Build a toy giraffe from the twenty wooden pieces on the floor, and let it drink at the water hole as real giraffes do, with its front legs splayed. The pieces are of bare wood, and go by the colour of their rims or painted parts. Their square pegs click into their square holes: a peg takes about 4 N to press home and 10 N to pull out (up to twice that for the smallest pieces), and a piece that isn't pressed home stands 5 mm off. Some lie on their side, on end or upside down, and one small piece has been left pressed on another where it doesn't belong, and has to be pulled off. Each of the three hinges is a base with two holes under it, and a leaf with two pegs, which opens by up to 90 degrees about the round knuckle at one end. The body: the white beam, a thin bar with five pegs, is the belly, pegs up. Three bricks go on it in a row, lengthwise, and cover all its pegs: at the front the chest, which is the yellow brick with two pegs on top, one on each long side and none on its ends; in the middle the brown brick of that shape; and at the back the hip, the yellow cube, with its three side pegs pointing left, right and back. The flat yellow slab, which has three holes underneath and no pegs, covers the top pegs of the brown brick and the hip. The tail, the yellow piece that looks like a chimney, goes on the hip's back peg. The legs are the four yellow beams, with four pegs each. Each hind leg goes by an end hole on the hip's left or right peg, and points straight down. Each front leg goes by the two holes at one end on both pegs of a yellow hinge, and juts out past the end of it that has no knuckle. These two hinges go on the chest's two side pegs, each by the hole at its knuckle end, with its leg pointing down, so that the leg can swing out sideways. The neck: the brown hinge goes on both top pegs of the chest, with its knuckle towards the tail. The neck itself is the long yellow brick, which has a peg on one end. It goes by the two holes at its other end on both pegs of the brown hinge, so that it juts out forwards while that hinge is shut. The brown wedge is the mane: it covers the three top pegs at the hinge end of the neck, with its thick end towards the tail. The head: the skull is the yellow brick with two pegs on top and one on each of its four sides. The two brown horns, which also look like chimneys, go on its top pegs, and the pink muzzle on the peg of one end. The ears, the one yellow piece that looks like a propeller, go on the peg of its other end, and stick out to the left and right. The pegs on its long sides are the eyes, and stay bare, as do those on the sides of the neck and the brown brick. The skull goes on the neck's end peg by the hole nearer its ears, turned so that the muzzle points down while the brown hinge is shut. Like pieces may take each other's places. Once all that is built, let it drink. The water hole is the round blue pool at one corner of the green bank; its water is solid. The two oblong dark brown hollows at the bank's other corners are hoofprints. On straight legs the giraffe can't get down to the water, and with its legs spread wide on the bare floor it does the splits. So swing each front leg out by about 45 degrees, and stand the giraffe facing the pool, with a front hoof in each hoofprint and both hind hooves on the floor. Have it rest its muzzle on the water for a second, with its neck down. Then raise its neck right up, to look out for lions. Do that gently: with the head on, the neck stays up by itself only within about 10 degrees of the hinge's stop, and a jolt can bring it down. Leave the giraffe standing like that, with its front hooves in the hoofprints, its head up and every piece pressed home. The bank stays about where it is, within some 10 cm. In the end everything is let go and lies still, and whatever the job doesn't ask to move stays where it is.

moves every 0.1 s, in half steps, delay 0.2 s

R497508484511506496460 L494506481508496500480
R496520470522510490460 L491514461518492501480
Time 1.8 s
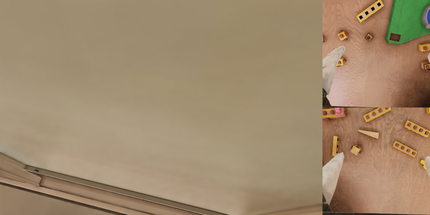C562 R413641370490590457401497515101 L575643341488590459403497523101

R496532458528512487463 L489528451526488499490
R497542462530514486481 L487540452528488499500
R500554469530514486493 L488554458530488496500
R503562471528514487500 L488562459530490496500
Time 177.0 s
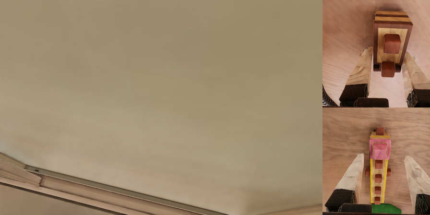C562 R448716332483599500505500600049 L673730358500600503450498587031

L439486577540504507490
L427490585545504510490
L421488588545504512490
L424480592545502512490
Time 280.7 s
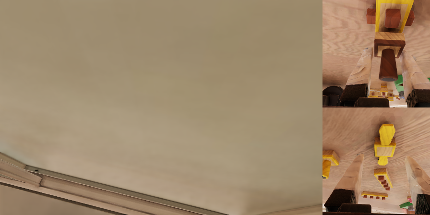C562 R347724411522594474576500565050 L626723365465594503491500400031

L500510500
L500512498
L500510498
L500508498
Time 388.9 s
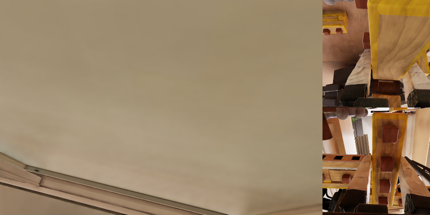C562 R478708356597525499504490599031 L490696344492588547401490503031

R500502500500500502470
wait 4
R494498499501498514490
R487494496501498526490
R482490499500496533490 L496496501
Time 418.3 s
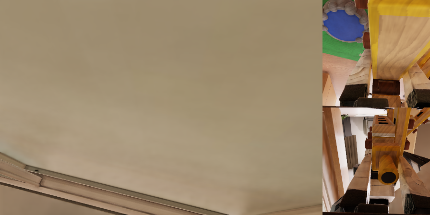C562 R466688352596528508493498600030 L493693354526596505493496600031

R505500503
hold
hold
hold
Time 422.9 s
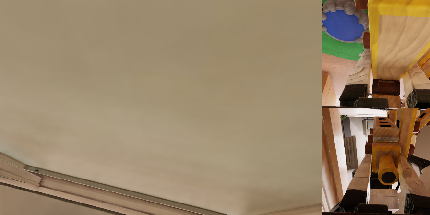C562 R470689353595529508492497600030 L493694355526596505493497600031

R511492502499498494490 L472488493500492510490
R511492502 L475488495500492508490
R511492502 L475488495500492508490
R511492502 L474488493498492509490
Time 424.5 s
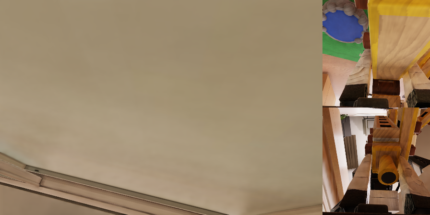C562 R470689353596528508492496600030 L493693355525597506493496600031

R497498496500500500490 L502500498500500500490
R495500497 L506502499
R493502497500502502490 L510504498501502496490
R493502495 L509504496
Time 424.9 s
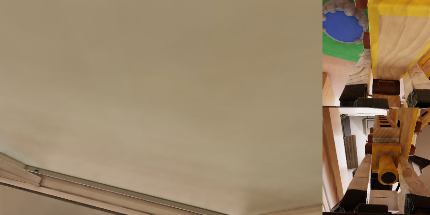C562 R470689353596528508492497600030 L493694355525597505492496600031

R495500495 L510504498
R497500496 L510504500
R497500496 L510504500
R497500496 L508504499
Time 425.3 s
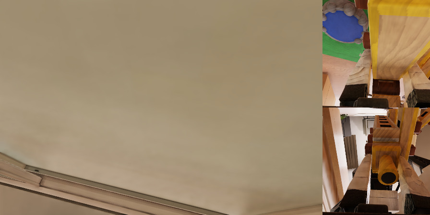C562 R470689353596528508492497600030 L493694355525597506493496600031

R495500497 L508504499
L510504500
L508504499
L506504499
L504502499
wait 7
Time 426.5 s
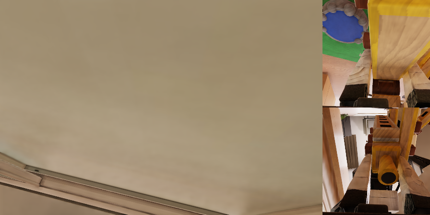C562 R470689353596528508493497600030 L493694355525597506492496600031

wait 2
R500500500500500500514
R500498500500500500510 L500500500
R484496499500500500507 L512496490
R478488500 L512494479497494505490
R467490500501500504500 L531480460497494507490
R467492498500500508500 L546476444497494507490
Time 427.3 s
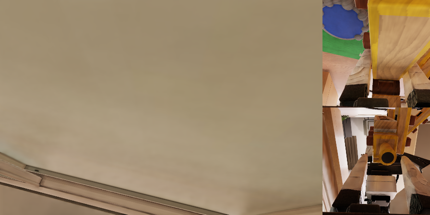C562 R467689353595529508493496600040 L497695354529596506495495600031

R518508511498500523510 L555474435497494507490
R568526526499500539510 L555472435497492507490
R608522534495498540506 L555472435497490505490
R616526543498498541500 L555474435497492505490
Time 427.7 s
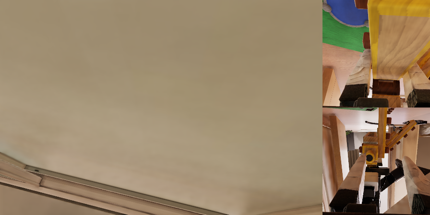C562 R464692352589545506496496600046 L509692347528596506496495600031

R621528546498498541500 L553476435495492507490
R623532548500498543500 L555474435495492507490
R623532548500496543500 L557474434495492507490
R626534541498496543500 L556474432495492505490
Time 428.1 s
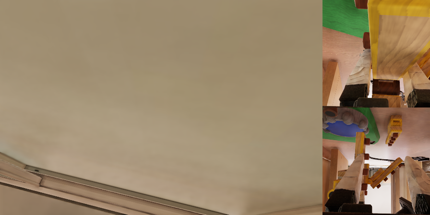C562 R482700356567574502500498600049 L521689337528596507496494600031

R627534545500496543500 L556474432493492505490
R627536545498496543500 L557476434493492505490
R612538542499496537500 L559476434493492505490
R597542539499498529500 L560476432493492505490
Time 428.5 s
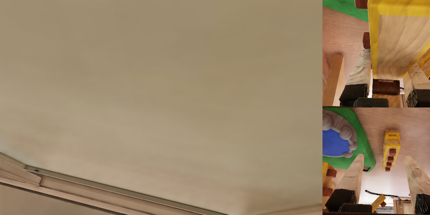C562 R502708361535594500502500600049 L534685327528596507496494600031

R560540529501498516500 L546478440493492503490
R533536522501496506500 L533482451493492503490
R512520518 L512490469493496505490
R508506511 L500494480493496503490
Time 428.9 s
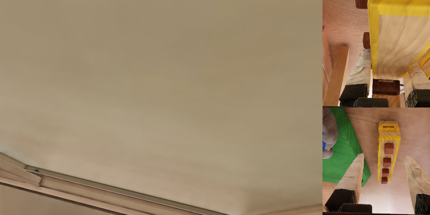C562 R516716365518598499502501600049 L546682319527596507494494600031

R510496510 L493496487494498503490
R509494506 L492496487
R511494506 L492498487494498503490
R511494506 L492498487494498503490
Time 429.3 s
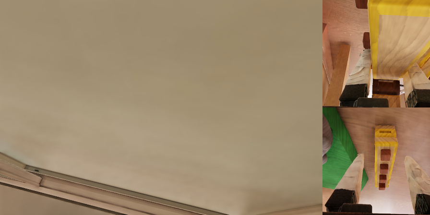C562 R516718366517599499502500600049 L548682317527596507493494600031

R507496505 L494498489
R503498507 L497498494
R505498505 L497500496
R503498504
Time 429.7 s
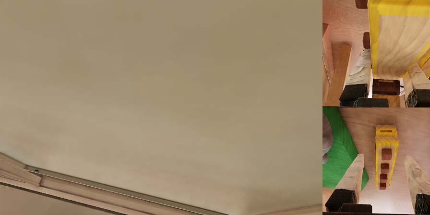C562 R516718366517599499502500600049 L547681316526596506493496600031

hold
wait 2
R504514501502500498500
R507528503504498497500
R505524503
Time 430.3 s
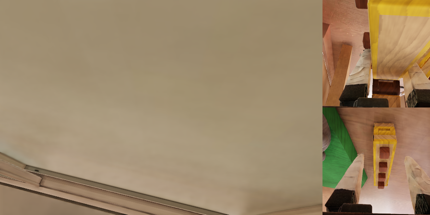C562 R517718366518598500501500600049 L547681316525597505493496600031

R498526502
R502524502
R502524502
R498516502
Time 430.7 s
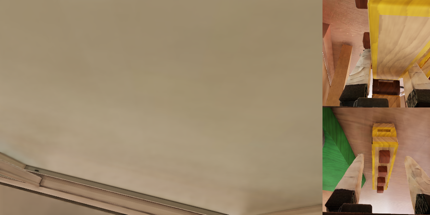C562 R518722367519598501500499600049 L547681316525597505493496600031

R498514500
R500516500
R500518500
R500520502
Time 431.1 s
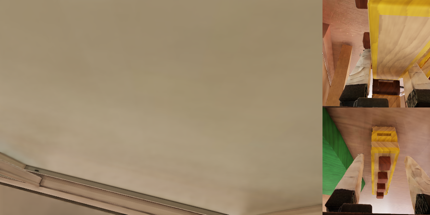C562 R518724367519598501500499600049 L547681316526597505493496600031

R500516502
R498510502500500500460
R498504500500500500460
R500502500502500498465
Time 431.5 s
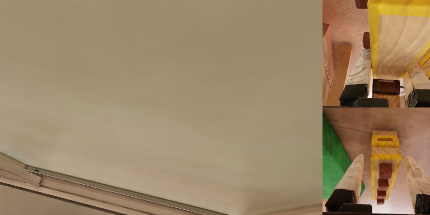C562 R518727367518598501500499600042 L547681316526597505493496600031

R500502500502500498470
R498502498500500500470
R498502498500500500470
hold
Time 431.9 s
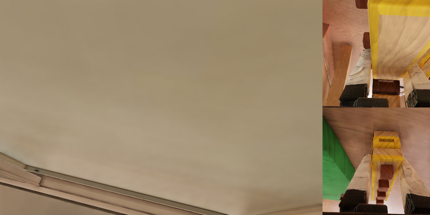C562 R519727367519598501500499600031 L547681316526597505493496600031

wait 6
R502480498
R505458495
R505438495497490494490
R510426488493480487490
R501440482488466480490
R491460475483454477490
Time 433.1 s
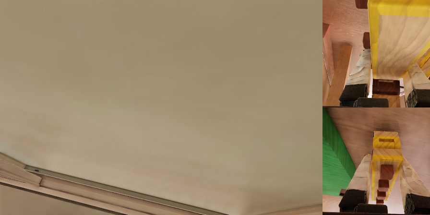C562 R517722367519598502495499600031 L547681316526597505493496600031

R487468476481452477490
R483472477480452479490
R487468476477450478490
R489468476475452476490
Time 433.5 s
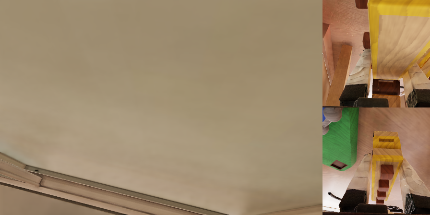C562 R516715364535594500462514591031 L547681316526597505493496600031

R489468476473454477490
R488470478471454477490
R488470478469456477490
R488470478467458478490
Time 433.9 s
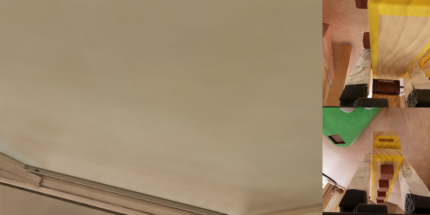C562 R513710359550587499436538567031 L547681316526597505493496600031

R488470478465458478490
R490470478463458478490
R490470478461460479490 L495500505500508502490
R490470478461462477490 L492502512501516504490
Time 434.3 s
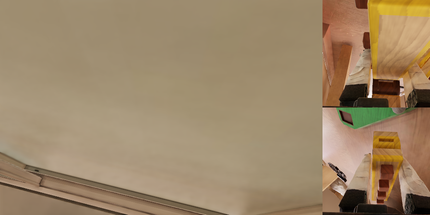C562 R511706355564577498427562530031 L547681316526597505493496600031

R488470478459464477490 L486502521503526506490
R488470478457466480490 L484502525505534505490
R490470478455468480490 L483504528503536507490
R490470478453470478490 L483504528503534506490
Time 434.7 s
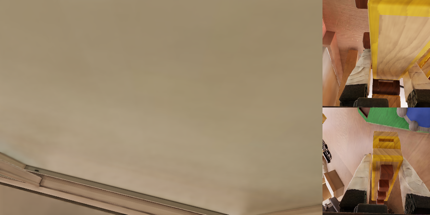C562 R508701351576565497435575488031 L545681318523597502507496600031

R488472478453472478490 L483504528503534506490
R488472480454472480490 L481504528503536506490
R490472478450474481490 L483504528501536506490
R492470477449476479490 L483504528501536506490
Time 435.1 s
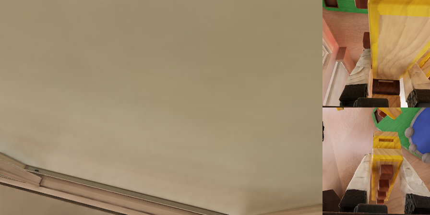C562 R505697347586551495454572449031 L541682322519598499533495594031

R490472479449480479490 L483504528501536504490
R490472478447480479490 L483504528501536504490
R490474478447484479490 L481504528501536504490
R491472475445486480490 L483504528499536504490
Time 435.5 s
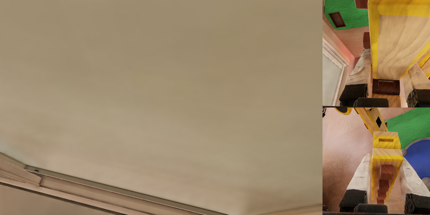C562 R503692344593536495476551418031 L538683327515599494557496582031

R503478481454488482490 L481504528499534504490
R513482483463492485490 L483504530498534502490
R526486489480496492490 L481504528498536502490
R534490498493498495490 L481504528498536502490
